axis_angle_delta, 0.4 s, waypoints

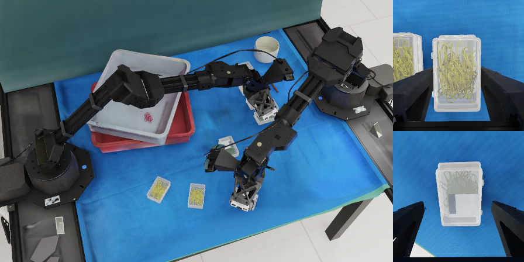R -241 -19 38, 0 1 -100, 75 -66 -1, 66. L 11 -193 60, 1 -47 -88, -100 -1 0, 41. Camera -646 269 1039, 54 -19 -82, -32 -95 1

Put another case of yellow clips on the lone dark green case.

right position: 0.4 -0.7 -3.5; rotation: -0.89 -0.38 0.26 2.3; gripper: 3.3
left position: -0.1 -0.2 -3.9; rotation: 0.94 0.07 0.34 1.8; gripper: 3.3
